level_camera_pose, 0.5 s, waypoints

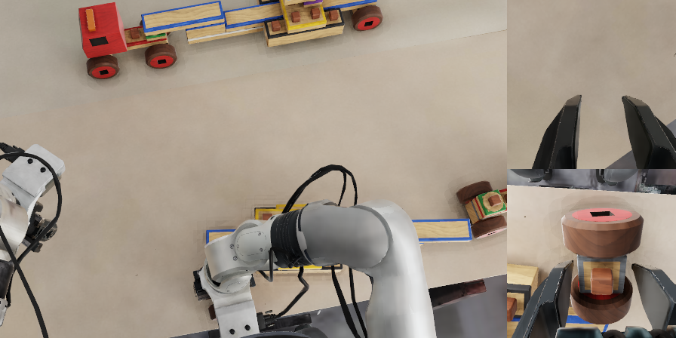R -47 894 116, -11 99 -2, -96 -11 -25, 46. L -285 806 190, 9 99 14, 82 0 -57, 30. Camera 929, 0 95 32, 100 0 0
R488724279489599498404489475046 L429702298509599514582500443030

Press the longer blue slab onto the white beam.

R489718279489599498404489475047 L429702298509599514582500443029
